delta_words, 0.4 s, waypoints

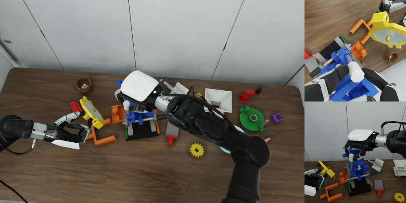R -81 711 333, -26 96 10, -86 -28 43, 19, tips -2 136 179, -6 172 175, -16 123 108, -30 128 112, -51 130 118. L -229 795 329, 40 15 90, 52 78 -36, 24, tips 46 140 167, 44 181 163, 39 129 100, 54 131 101, 76 130 103. Camera 1005, 0 90 44, 100 0 0

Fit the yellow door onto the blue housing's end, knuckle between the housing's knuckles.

R right 0 tipaway 0 close 19t500500500i500500500m500500500 L right 6 down 18 away 12 tipaway 7 cw 10 tipleft 12 close 24t500500500i500500500
